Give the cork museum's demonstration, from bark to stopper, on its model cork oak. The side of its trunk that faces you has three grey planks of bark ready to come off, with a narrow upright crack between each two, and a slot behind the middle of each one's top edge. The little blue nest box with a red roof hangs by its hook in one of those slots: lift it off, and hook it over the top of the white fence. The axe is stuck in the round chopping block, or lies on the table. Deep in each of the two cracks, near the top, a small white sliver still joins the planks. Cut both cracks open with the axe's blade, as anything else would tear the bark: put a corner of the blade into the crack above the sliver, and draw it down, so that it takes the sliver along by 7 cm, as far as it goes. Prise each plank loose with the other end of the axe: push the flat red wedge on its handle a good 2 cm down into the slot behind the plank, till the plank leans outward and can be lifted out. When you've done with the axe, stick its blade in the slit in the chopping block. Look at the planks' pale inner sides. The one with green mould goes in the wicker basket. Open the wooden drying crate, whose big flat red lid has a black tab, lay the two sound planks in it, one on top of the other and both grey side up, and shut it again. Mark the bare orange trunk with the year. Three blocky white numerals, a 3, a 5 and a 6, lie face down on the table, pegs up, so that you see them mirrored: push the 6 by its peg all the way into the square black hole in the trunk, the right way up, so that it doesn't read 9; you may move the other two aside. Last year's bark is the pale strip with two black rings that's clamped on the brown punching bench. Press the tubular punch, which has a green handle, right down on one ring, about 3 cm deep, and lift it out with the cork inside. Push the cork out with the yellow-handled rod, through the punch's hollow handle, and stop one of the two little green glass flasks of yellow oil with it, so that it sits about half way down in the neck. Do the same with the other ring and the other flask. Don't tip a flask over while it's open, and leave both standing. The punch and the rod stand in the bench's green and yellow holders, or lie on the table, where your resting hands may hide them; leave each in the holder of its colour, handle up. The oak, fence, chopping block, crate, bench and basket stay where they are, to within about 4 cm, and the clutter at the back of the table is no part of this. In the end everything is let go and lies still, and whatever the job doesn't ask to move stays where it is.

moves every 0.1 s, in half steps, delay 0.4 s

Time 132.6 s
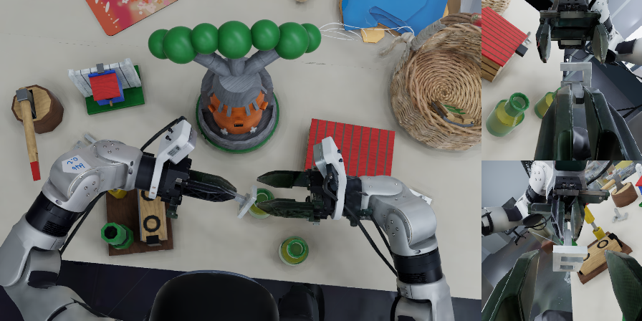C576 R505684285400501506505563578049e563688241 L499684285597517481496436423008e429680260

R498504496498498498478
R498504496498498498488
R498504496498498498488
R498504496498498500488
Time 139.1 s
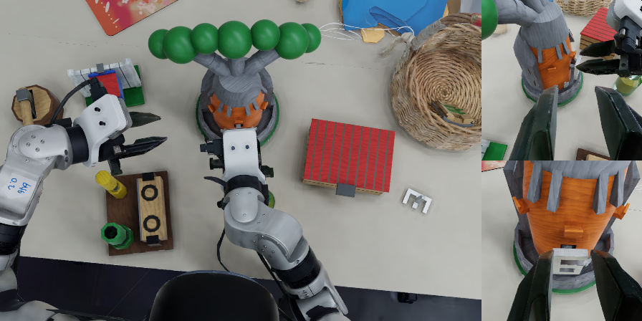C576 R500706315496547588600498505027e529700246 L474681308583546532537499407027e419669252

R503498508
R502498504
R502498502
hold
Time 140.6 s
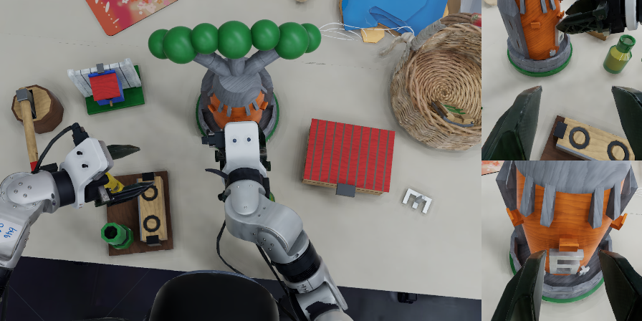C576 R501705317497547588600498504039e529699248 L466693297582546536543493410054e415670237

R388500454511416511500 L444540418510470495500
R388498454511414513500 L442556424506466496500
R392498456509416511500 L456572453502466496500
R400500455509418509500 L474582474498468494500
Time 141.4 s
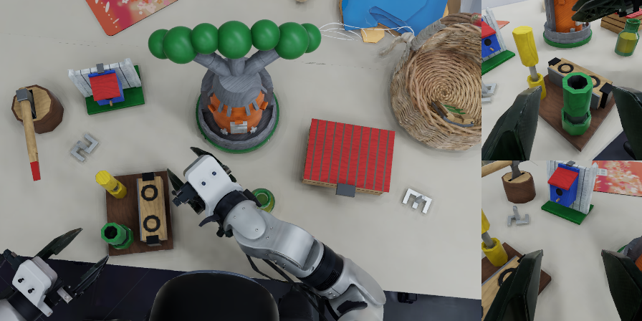C576 R474701301431534564569502573045e542697250 L446702269564524573575502434054e435682195

R471502484502470504500 L507506491
R490502497502488502500 L507506491
L506504494
R502498506 L504502496
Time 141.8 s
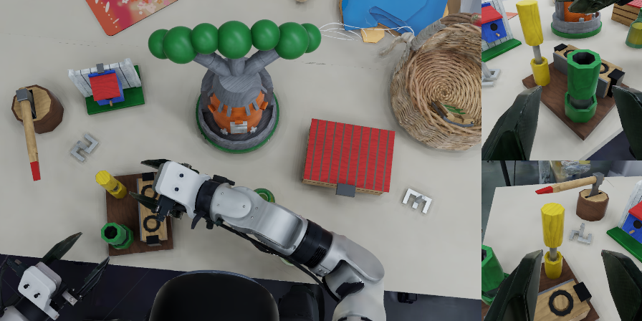C576 R458700293408527528529500596045e540692257 L445707269560524576578502438054e438684194

R502498504
R502498506
R502498506
R502498504
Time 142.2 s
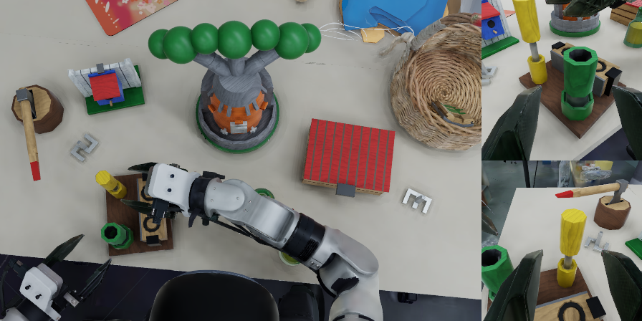C576 R456700291405526519520500598045e538691259 L445707268560524576579500438054e438684194

R502496504
hold
hold
hold
hold
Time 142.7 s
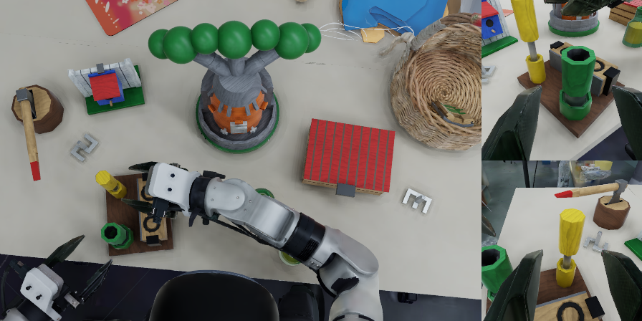C576 R456700291405526519520500598045e538691259 L446707268560524576578500438054e438684194

R480506504498498500500 L511504515
R462512507498494498500 L524510528498502502500
R447516512498492498500 L533514540
R447520512498492498500 L537516539496504504500
R467516509 L524512526
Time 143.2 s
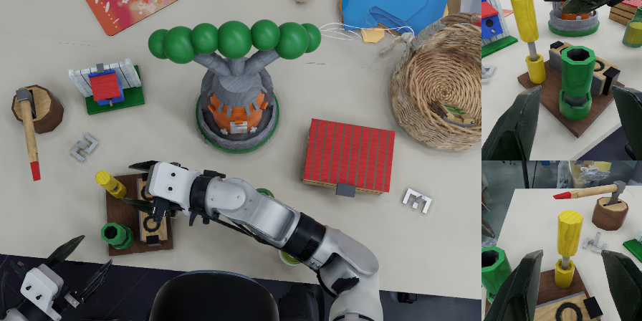C576 R456700292405525520520500598045e537690259 L446707268561524576578500438054e438684194

R488512505 L513508511
R498506500502498498464 L502504504498500502463
R498502498502498498464 L502502502500500502463
R498502496502498498478 L500502502500500502476
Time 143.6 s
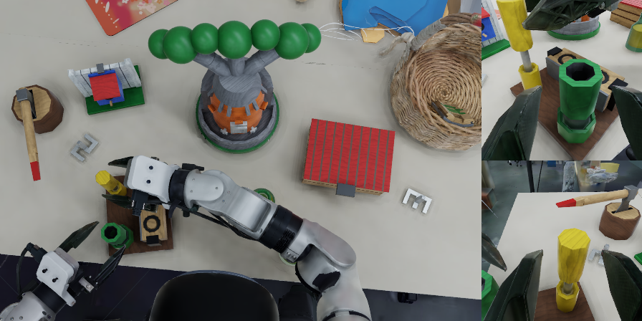C576 R447701293404525515516502599045e530689261 L451709274561525575578499437054e437687197

R498500496502498498487 L500502502500500502488
R498500496502498498487 L500500502500500500488
R498500498500500498487 L500500502500500500488
R500474500 L500482502
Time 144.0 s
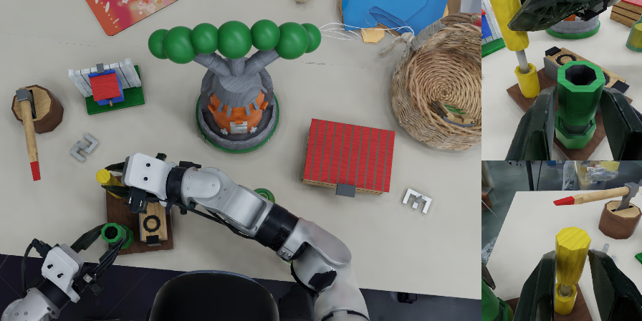C576 R447702294405525516517502599023e529689261 L452709275561525575578499437030e437687197

R500446500 L500464502
R500422500 L500448500
R500416500 L500440502
R542432501498502504490 L515444511504526498490
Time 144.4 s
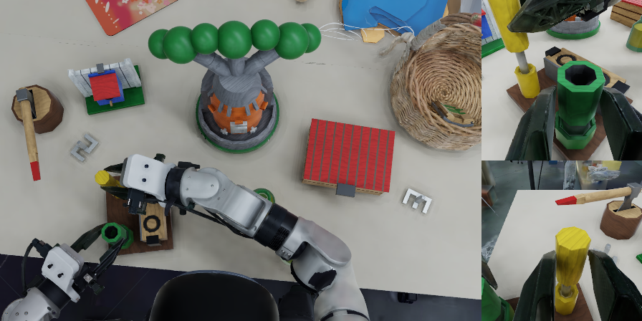C576 R446702294405527515516501599023e529688262 L452709275561526575578499437030e437687197

R584448502498502506490 L528450520506554496490
R614456499498502506490 L542462523504578496490
R612454489499500508490 L544476519500582494490
R611452485501502508490 L547494508496582496490
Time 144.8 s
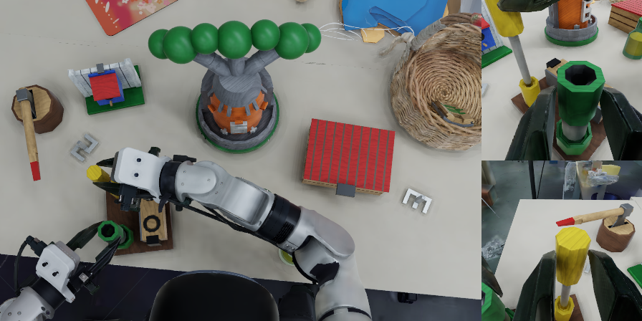C576 R447691293405528514515499599023e531684265 L452702275563527573576500435030e433684198

R611452485501504508490 L544508499494580498490
R611448482501504508490 L529524492494554500490
R611448482501506508490e574486442 L514534493494532502490
R611446478502508506490e569482435 L504526494496512500490e495494516
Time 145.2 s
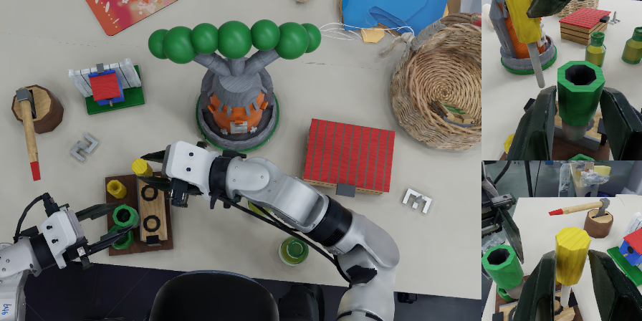C576 R466685294405527517518500598023e546683262 L461696279589525538538503408030e422684215

R611444478502510506490 L500508502e491486511
R612442475504512504490 L498496502
R610440472502514504490 L498490506
R608434468504516504490 L496490506
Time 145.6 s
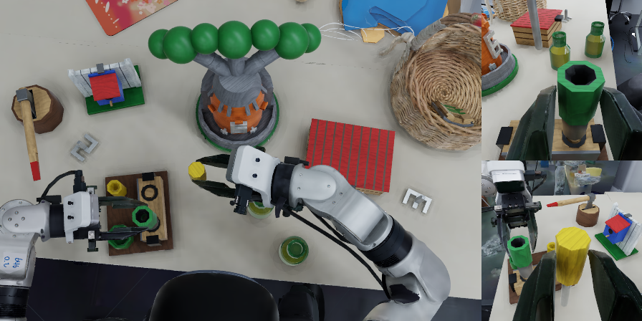C576 R486679291406525521521500598023e561680252 L466700278596526507508499400030e420685228

R608430466504518504490 L497490508
R604426466506518504490 L496492506e492482505
R604426464506520502490 L498494504e490480505
R592432469506520500490 L500496502
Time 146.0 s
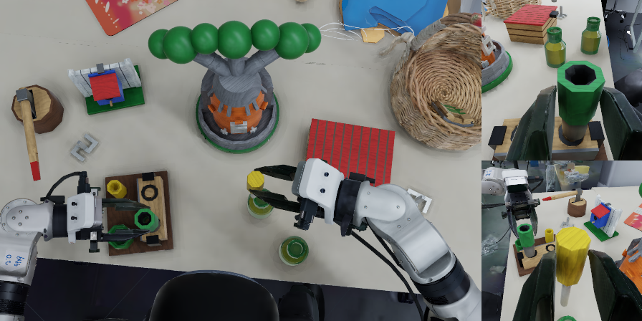C576 R506672286408526528529501596023e571675238 L466701277596526505506499400030e419684229

R580440472504520500490
R549460484502512500490
R526478494500508502490
R512492501
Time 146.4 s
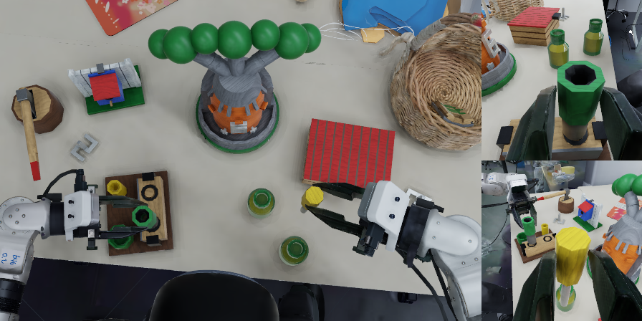C576 R523663279411526537539501592023e575670225 L466700278596526506506500400030e418682230

R508498501
R508498503
R508498503
R506498502
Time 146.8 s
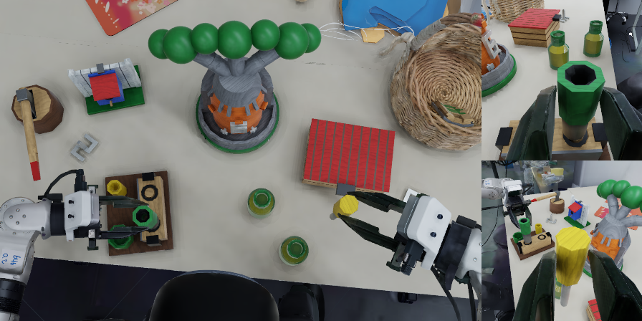C576 R530658276413526542544499590023e575668221 L466700278597525506506500400030e418682230

hold
hold
hold
hold
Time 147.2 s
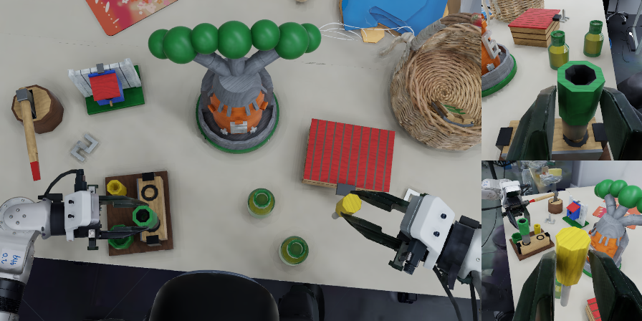C576 R531657277414526544545500589023e575668220 L466700278597525506506500400030e418681230

L498506498
L496510498498500498490
L498516498
L500518498
L500514498e498494506
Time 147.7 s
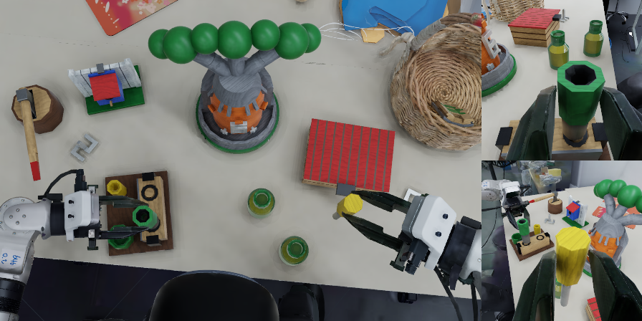C576 R531657276414526544545500589023e575668220 L466700278597525506506500400030e418682230

L500514498498502504490e496492506
L500516498
L500520498
L500522498
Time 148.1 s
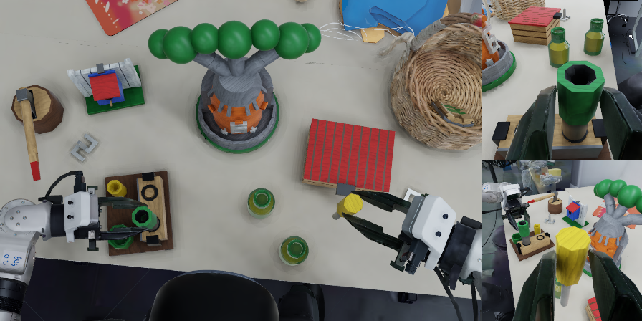C576 R531657276414526544545500589023e575668220 L465702278597524507507499400030e418683230

L500522498
L500524498
L500518498e499496508
L500518498e497494508
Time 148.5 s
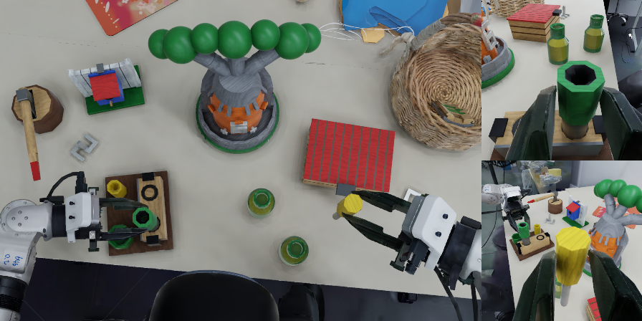C576 R531657276414526544545500589023e575668220 L465704278597524506507498400030e418682231

L500518498
L500522498
L500520496
L500516496
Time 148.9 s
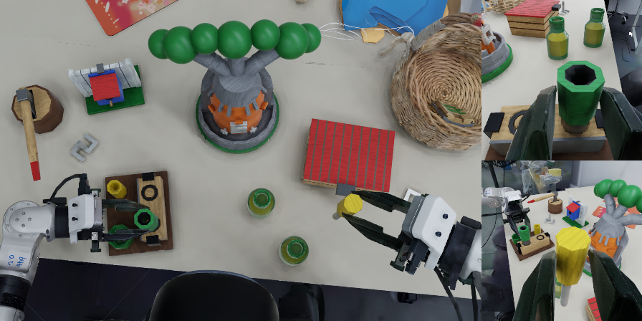C576 R531657276414526544545500589023e575668220 L465707278597525506506499400030e419683231

L502510496
L502508498
L502508498
L502506498
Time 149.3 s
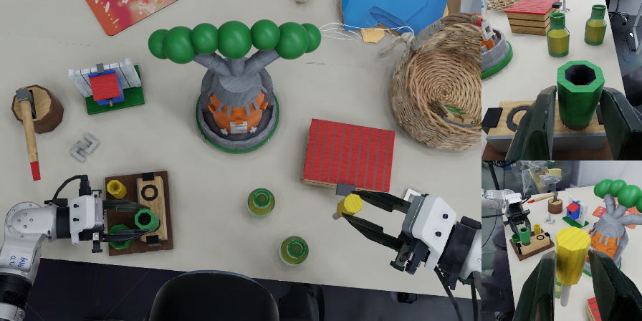C576 R531657276414526544545500589023e575668220 L465708278597524507507499400030e419683232

L500506496
L500506498
L500506498
L500486498
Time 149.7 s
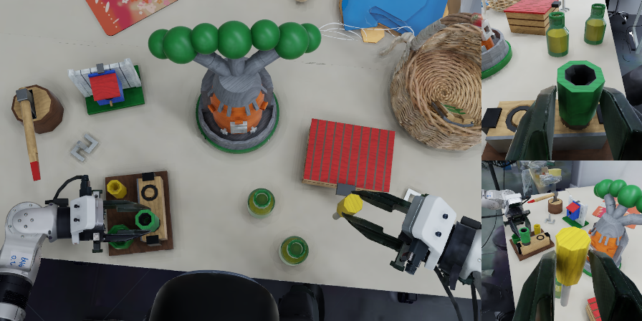C576 R531657276414526544545500589023e575668220 L465709278597524506507499400030e419683232

L500466500
L502446500
L502430502
L504428504504502496490
L504426504506502494490
L548442500506506494490
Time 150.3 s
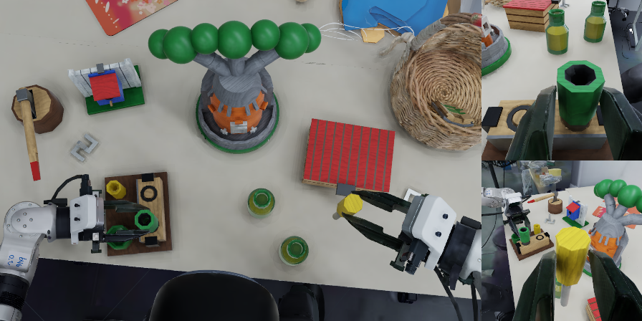C576 R531657276414526544545500589023e575668220 L465707278596528506507497400030e418681232

L590458497504508494490
L620472489502512494490
L623482481498512496490
L622488475498512498490
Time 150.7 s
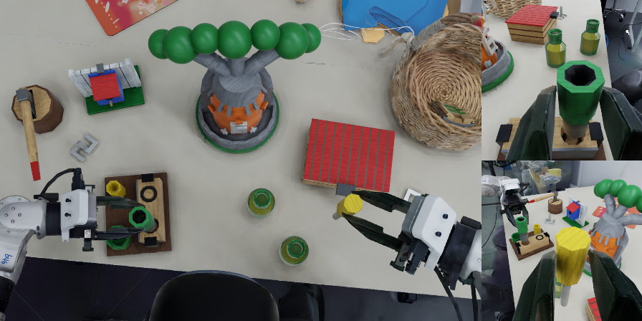C576 R531657276414526544545500589023e575668220 L466697278596528505506497400030e416675232

L620490471496512500490
L620490467496512500490
L618490463496510502490
L615492459496510502490
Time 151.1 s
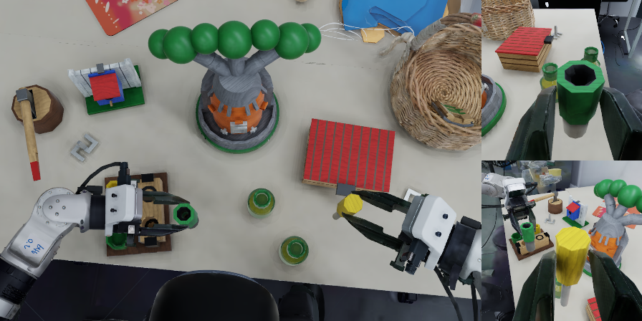C576 R531657276414526544545500589023e575668220 L485692277597525500500500400030e417676238

L611492457498510504490
L595492461496508504490
L580496466498506504490
L546514478
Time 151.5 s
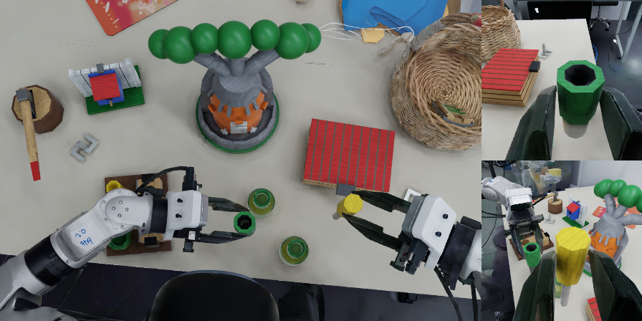C576 R531657276414526544545500589023e575668220 L506689274597524494494500400030e424683250

L523526486
R476496480500488498490 L506522500
R451492460500476498490 L506502500
R438504449500470498490 L506490498504504496490
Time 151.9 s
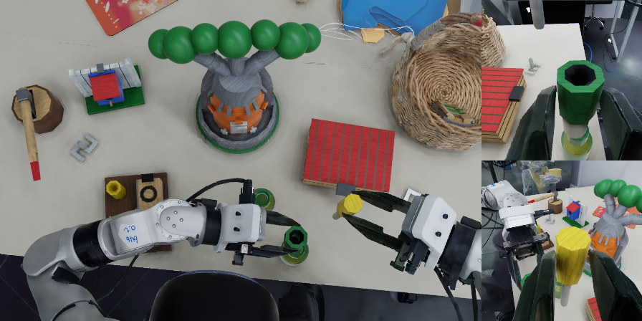C576 R531657276414526544545500589023e575668220 L522688268596526490490499401030e436688261

R440518450500472500490 L504488496502504496490
R464518469500484500490 L506488496502504496490
R481510485500492500490 L506486496504502496490
R496502498 L504488498
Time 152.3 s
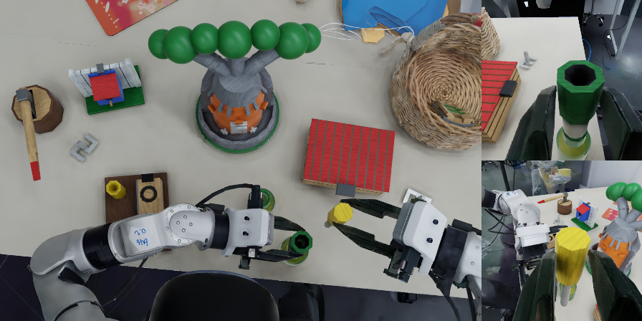C576 R528656274411526538540500592023e575668221 L524692267596528490490498400030e437690260

L502494498
L500496498
L500496500
hold
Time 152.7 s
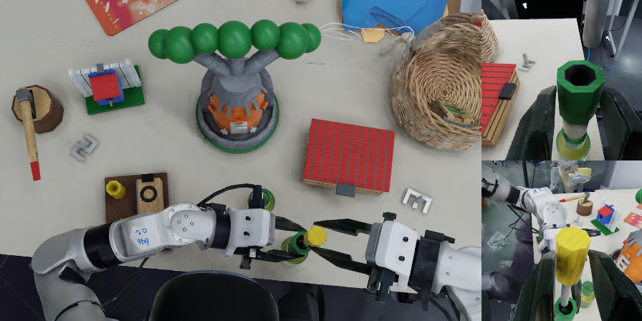C576 R521659267408527527528500596023e575669221 L524692267596527489489498401030e438690261

hold
hold
hold
R500516502 L498508500
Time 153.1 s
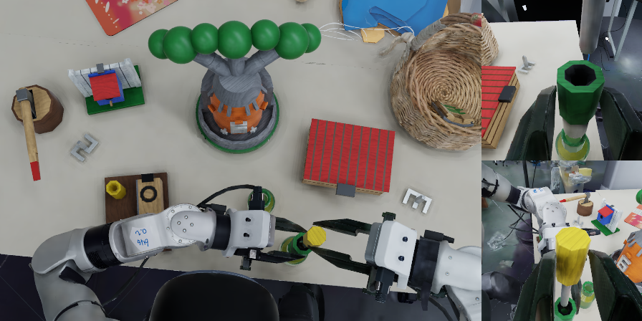C576 R521659267408527527528500596023e575669221 L524691267596526489489499401030e438690261

R500532504 L498516498500502502490
R500558504 L498518498
R498574500 L498520498
R498584498 L498514500
R496586498 L500510500
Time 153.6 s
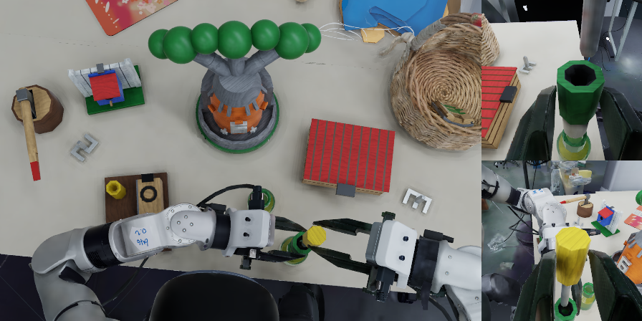C576 R521660267407526528529500596023e574671220 L524691267596526489489500401030e438690261

R496570498 L500504498
R496552498502498494490 L500504498
R498540496e492504481 L500504498
R498536496e492502481 L500504498
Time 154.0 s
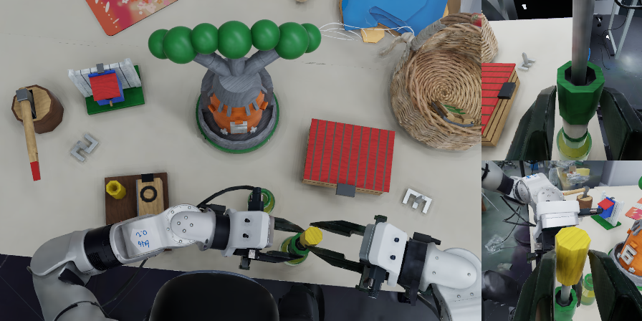C576 R521670268407524529530501595023e571679217 L524693267596527489488500401030e437690260

R498524496
R498512498
R498504498
R498504498
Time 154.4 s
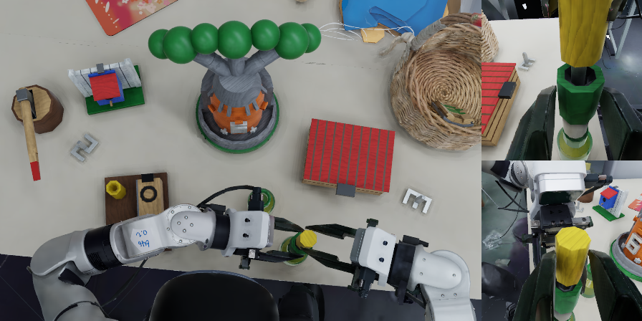C576 R521680268408525529530500596023e568683213 L524693267596527489488500401030e437690260

R498502498
hold
hold
hold
